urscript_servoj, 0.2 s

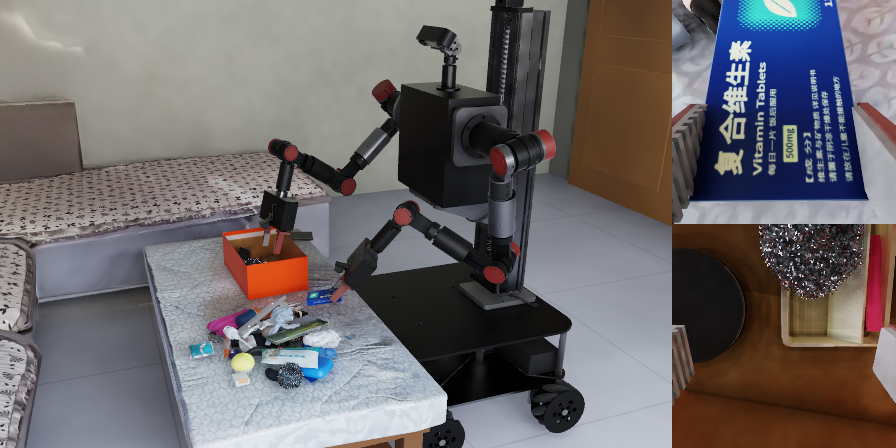R joints 139 -97 -100 -74 4 109 1, 480 -183 101, 24 6 -97, 23 -97 0, 69. L joints -76 -103 144 -118 30 81 -16, 373 105 57, 53 -29 -79, -42 -91 5, 50. Camera 943 1677 869, -32 -88 -34, -94 34 0
servoj([2.4263, -1.6976, -1.7447, -1.2879, 0.0623, 1.8947, 0.0163]) # right
rq_move(5) # right
servoj([-1.3242, -1.8016, 2.5099, -2.0521, 0.5218, 1.4209, -0.2876]) # left
rq_move(74) # left

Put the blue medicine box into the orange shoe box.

rq_move(11) # right
servoj([-1.4109, -1.7944, 2.4943, -2.0779, 0.3077, 1.4506, -0.1062]) # left
rq_move(85) # left
